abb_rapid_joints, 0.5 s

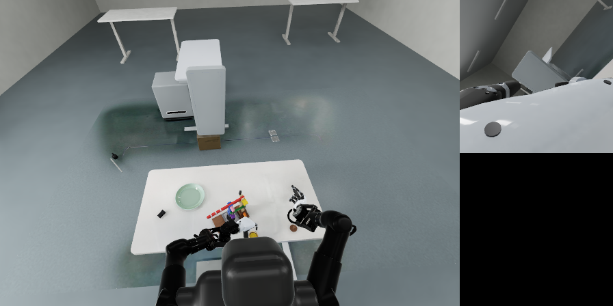R joints 103 -32 -61 89 106 -9 35, 539 -353 211, 99 5 14, 14 -58 -80, 37, tips -27 114 187, -32 173 207, -38 125 157, -59 130 148, -79 136 140. L joints -52 0 -11 -71 98 -12 18, 333 -94 49, -37 -39 -85, 78 -62 -6, 63, tips 9 102 196, 9 197 200, 23 127 151, 45 133 146, 66 138 140. Camera -45 34 1238, 65 -2 -76, -5 -100 -2
T_ROB_R: MoveAbsJ [102.9,-32.1,-61.2,89.3,105.9,-8.8,35.4], vmax, fine, tool0;
T_ROB_R: g_MoveTo 36.9;
T_ROB_R: Set_thumb [-26.7,114.0,186.8];
T_ROB_R: Set_index [-31.7,173.5,206.9];
T_ROB_R: Set_middle [-38.2,124.8,157.0];
T_ROB_R: Set_ring [-58.6,130.3,148.2];
T_ROB_R: Set_little [-78.9,136.4,140.3];
T_ROB_L: MoveAbsJ [-51.8,-0.2,-10.7,-71.3,97.6,-12.4,17.6], vmax, fine, tool0;
T_ROB_L: g_MoveTo 63.4;
T_ROB_L: Set_thumb [8.9,102.1,196.4];
T_ROB_L: Set_index [8.7,197.0,200.5];
T_ROB_L: Set_middle [22.9,127.2,150.8];
T_ROB_L: Set_ring [44.6,132.9,145.6];
T_ROB_L: Set_little [65.9,137.6,140.2];

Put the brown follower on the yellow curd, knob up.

T_ROB_R: MoveAbsJ [103.9,-30.5,-63.7,89.4,107.7,-6.9,34.9], vmax, fine, tool0;
T_ROB_R: g_MoveTo 42.6;
T_ROB_R: Set_thumb [-26.7,114.1,186.8];
T_ROB_R: Set_index [-31.7,173.3,206.9];
T_ROB_L: MoveAbsJ [-52.7,1.1,-11.5,-72.8,96.8,-13.5,17.9], vmax, fine, tool0;
T_ROB_L: g_MoveTo 68.9;
T_ROB_L: Set_thumb [8.9,102.5,196.5];
T_ROB_L: Set_index [8.8,196.4,200.6];
